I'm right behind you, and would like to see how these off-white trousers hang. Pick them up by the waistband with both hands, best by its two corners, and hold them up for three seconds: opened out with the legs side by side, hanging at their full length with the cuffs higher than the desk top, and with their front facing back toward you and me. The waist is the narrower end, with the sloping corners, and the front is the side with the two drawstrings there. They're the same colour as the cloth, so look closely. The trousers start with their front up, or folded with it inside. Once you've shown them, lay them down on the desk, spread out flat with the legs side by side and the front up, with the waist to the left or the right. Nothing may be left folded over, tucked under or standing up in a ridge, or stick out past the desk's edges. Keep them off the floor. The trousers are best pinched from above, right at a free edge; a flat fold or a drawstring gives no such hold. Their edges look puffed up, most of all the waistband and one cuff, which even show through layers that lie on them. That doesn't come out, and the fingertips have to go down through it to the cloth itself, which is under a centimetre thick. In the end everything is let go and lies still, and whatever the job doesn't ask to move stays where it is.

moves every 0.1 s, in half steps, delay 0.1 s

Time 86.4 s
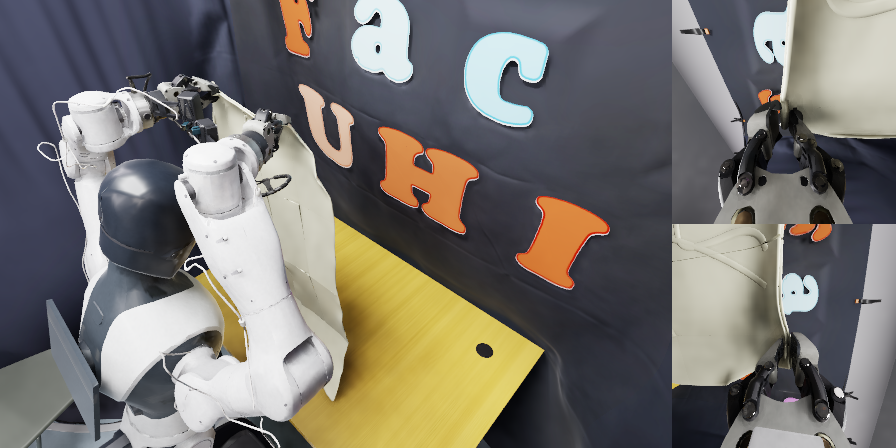C540 R469589437525508596504400507009e480646336 L429589476577501564499600500009e335635480

R489462482506500497492 L483464489504500496492
R492460485 L487462491
R492458485506500497492 L487460491e483484463
R494452486507502498492 L487454491501498496492e479482454
R491448486507500498492 L484448494504496496492
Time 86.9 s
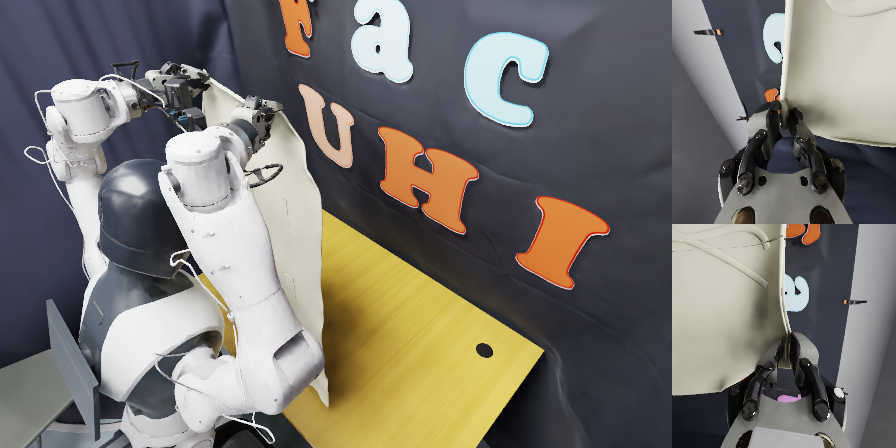C540 R467581434525505597501400505009e476643337 L426581474577499563501600501009e333632474

R495466490 L489466498
R498484493 L494486500
R501492496 L497496500
R503492494 L497496500
R503494494 L497496500
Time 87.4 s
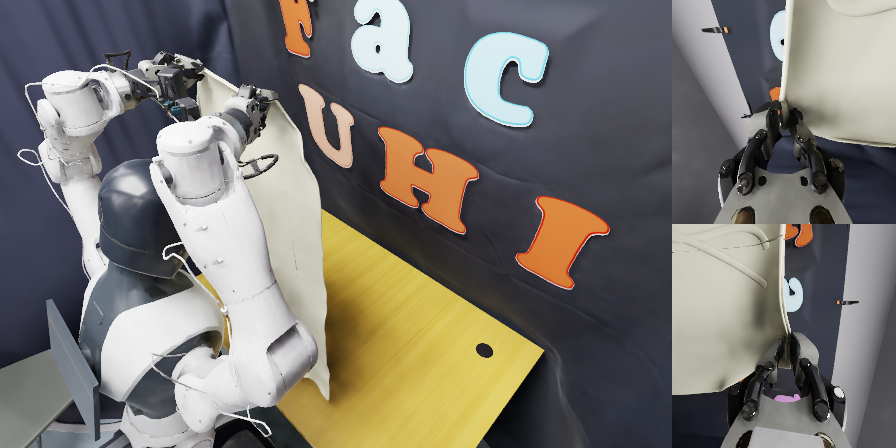C540 R465576433525503597500400503009e474641339 L425576473577497564502600502009e332630470

R503494494 L497496500
R501494496 L497496500
R503496497 L497496500
R503498497
hold
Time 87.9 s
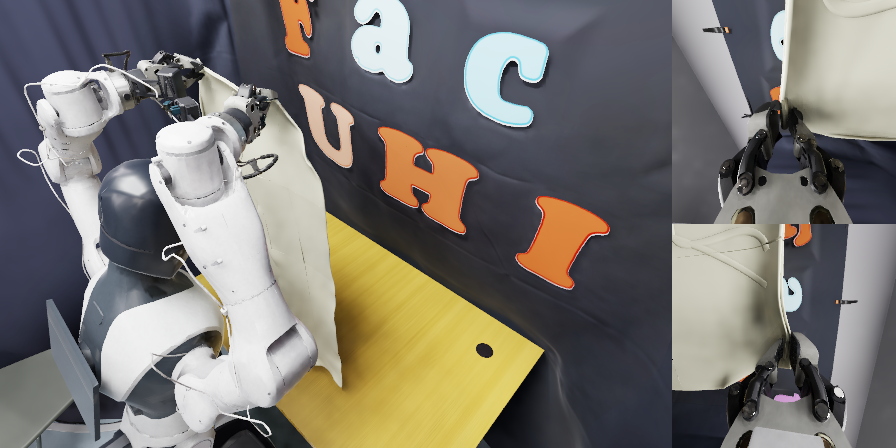C540 R466576433525502597500400502009e474641339 L425575473576497564502600503009e332630470

hold
hold
hold
hold
hold
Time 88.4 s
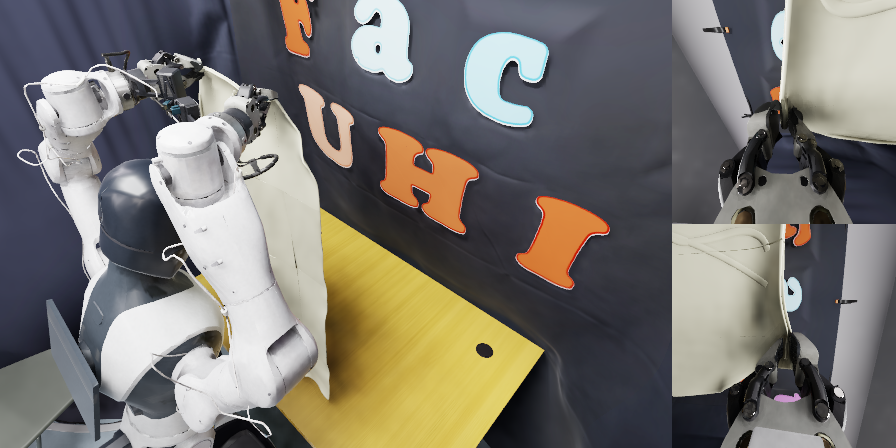C540 R466575433525502597500400502009e474641338 L425575473576496564502600503009e332630469

hold
hold
hold
hold
hold
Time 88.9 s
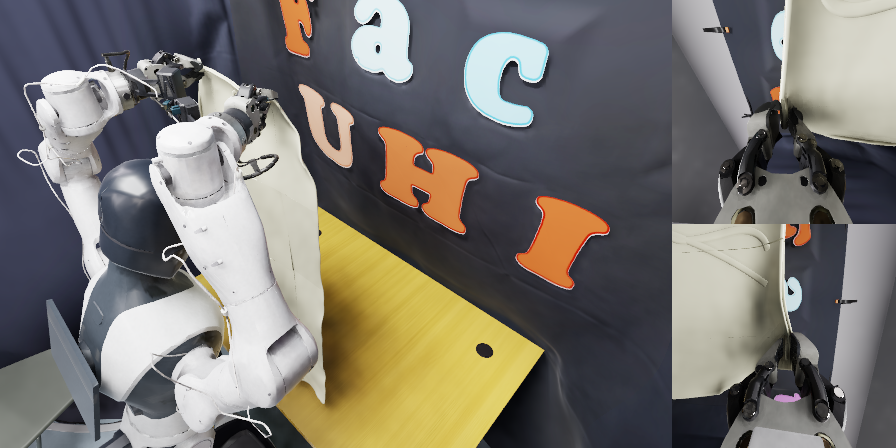C540 R466575433525502597500400502009e474641338 L425575473576496564502600503009e332630469

hold
hold
hold
hold
hold
